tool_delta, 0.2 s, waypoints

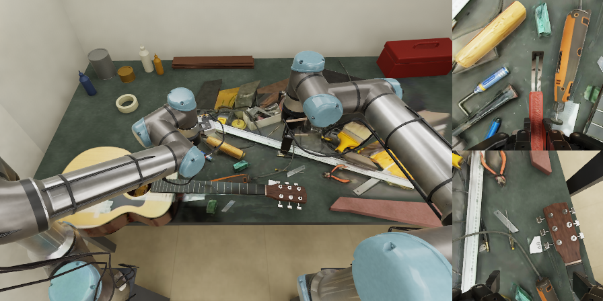R 186 707 510, -3 100 -8, -31 -9 -95, 88. L -140 811 522, -1 100 -1, 33 0 -94, 17. Camera 954, -2 83 56, 100 2 0

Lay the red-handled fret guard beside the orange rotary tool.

R500500500500500500500 L522506543500500496483
